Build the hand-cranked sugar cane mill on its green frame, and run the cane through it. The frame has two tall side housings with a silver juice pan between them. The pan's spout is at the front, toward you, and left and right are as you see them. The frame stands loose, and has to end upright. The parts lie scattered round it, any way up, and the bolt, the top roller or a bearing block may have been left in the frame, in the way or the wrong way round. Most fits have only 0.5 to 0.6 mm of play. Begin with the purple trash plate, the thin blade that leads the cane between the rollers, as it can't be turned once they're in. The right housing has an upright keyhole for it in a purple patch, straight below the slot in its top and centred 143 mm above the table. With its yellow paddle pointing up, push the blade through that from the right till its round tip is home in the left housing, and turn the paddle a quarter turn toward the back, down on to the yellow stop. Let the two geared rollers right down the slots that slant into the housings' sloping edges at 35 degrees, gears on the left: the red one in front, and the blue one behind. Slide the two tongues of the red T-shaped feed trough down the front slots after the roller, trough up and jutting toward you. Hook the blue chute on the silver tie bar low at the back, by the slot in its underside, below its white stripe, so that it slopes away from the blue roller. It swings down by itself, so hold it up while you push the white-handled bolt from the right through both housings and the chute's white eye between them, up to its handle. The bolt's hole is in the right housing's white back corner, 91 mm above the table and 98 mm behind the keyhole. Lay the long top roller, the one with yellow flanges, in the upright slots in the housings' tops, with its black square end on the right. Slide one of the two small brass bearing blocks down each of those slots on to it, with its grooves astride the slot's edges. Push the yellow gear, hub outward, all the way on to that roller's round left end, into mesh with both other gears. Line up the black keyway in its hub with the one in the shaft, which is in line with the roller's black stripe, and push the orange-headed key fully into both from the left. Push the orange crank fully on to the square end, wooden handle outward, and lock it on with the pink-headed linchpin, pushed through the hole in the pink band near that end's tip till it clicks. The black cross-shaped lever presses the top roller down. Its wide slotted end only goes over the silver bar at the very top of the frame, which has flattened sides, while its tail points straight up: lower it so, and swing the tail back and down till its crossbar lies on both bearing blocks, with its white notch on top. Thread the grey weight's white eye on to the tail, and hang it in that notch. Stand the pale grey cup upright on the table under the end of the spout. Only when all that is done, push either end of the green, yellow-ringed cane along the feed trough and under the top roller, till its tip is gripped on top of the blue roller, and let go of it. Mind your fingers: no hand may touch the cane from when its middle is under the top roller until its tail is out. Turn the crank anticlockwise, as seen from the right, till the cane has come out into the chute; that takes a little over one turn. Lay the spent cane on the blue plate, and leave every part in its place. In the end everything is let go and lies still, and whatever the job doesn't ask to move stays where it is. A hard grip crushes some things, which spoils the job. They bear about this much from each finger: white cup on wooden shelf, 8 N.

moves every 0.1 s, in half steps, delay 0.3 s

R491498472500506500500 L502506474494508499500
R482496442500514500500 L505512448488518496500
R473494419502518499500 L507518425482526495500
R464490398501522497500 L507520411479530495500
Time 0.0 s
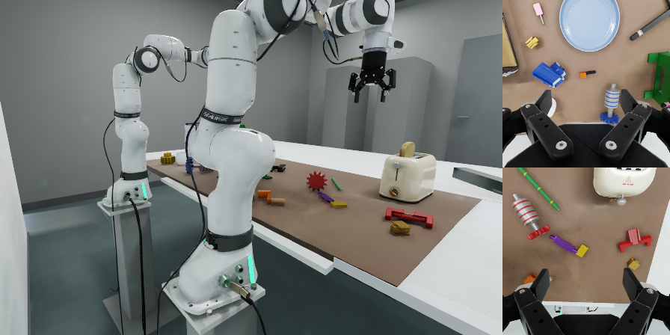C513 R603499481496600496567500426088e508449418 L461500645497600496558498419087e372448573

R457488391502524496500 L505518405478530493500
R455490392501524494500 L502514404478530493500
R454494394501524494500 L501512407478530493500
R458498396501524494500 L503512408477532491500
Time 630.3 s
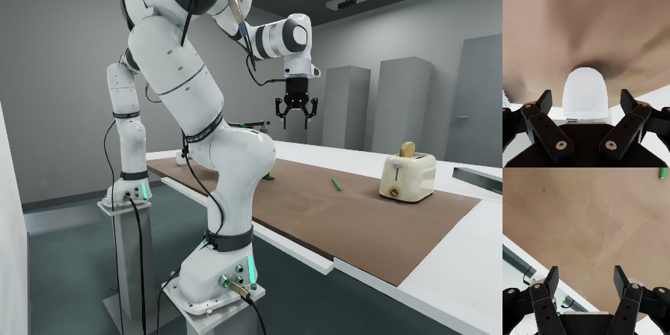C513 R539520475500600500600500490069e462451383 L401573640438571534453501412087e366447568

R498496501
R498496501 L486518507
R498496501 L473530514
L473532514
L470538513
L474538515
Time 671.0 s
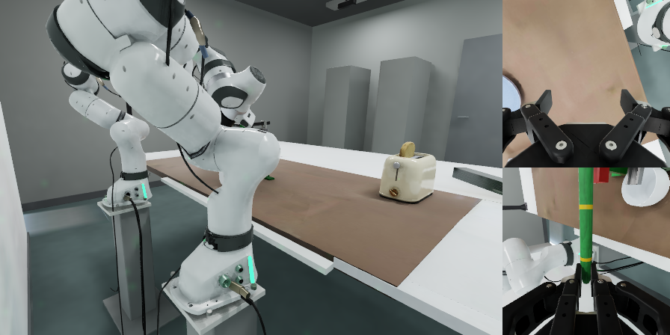C513 R457532508448561559540579454013e448468361 L413520604500600501403500475087e300469569

R428524530496506515490
R443522537496502512490
R465516544497500509490
R494508548498500508490
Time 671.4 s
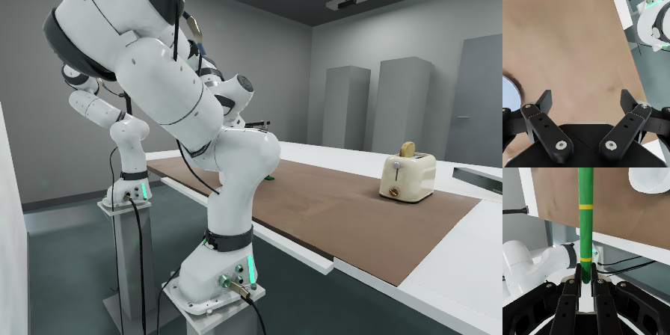C513 R449537511449560561535580452013e448467362 L413520604500600501403500475087e300469569

R512504550500498507490
R520500547500498507490e527452571
R509496535500498507490
R505494528499498506490
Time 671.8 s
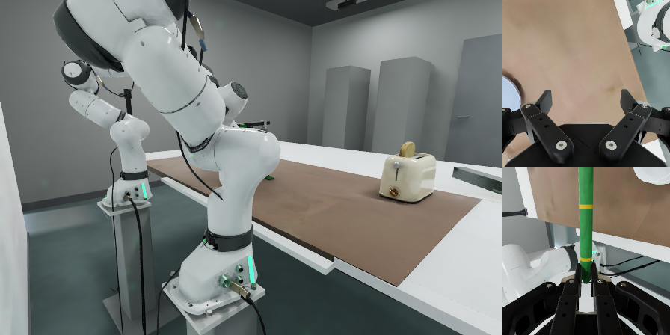C513 R445541514448560561533580450013e449463368 L413520604500600501403500475087e300469569

R505492521
R507492517
R509494516
R509494516
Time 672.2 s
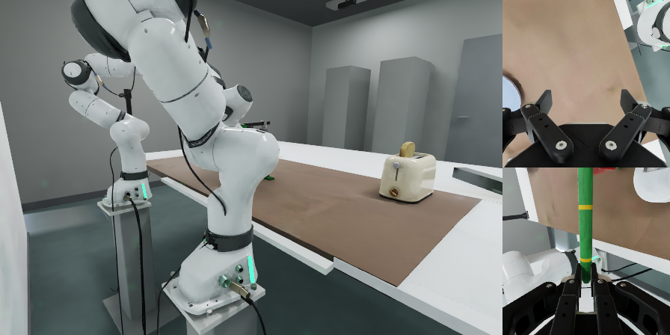C513 R449542520448559561532580450013e450458377 L413520604500600501403500475087e300469569

R510494518
R509496516
R506494513
R501494509
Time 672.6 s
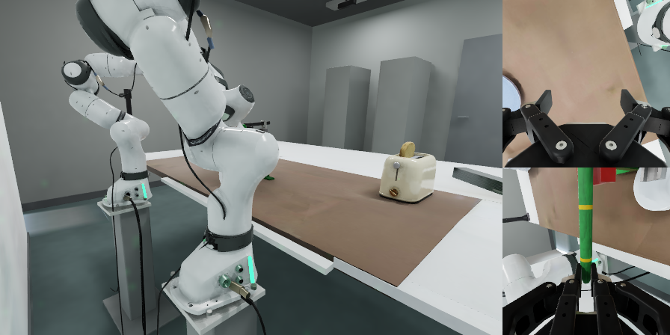C513 R451542522448559562531581450013e451457380 L413520604500600501403500475087e300469569

R498494504
R497494502
R496494501
R496494501
